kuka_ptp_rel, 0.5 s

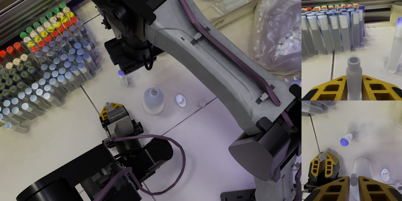R joints 38 123 124 -85 -4 14, 333 26 167, 5 13 -99, 41 -91 -10, 10. L joints -60 116 23 52 -79 -40, 271 100 33, 93 36 -13, 36 -93 -1, 14. Camera 104 15 701, 26 -3 -97, -11 -99 0

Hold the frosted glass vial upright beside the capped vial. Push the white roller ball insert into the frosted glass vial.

R: PTP_REL {A1 4.49, A2 7.46, A3 3.08, A4 -1.34, A5 -7.04, A6 3.27}
R: GRIP(6.2)
L: GRIP(0.0)
